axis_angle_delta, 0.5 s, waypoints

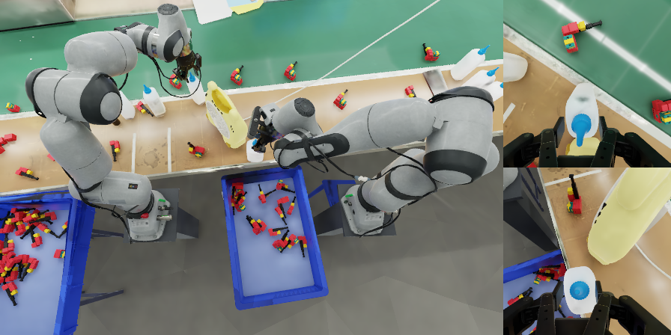R 225 -4 181, 9 41 -91, 97 -23 -1, 49. L 562 279 181, 0 0 -100, 65 -76 1, 52. Camera -221 25 1179, 32 -1 -95, -3 -100 0

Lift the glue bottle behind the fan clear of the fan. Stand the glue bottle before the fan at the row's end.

right position: 0.0 -0.1 2.9; rotation: -0.35 -0.16 -0.92 0.7; gripper: 0.0
left position: -0.4 0.7 2.2; rotation: 0.10 0.06 -0.99 1.0; gripper: 0.0
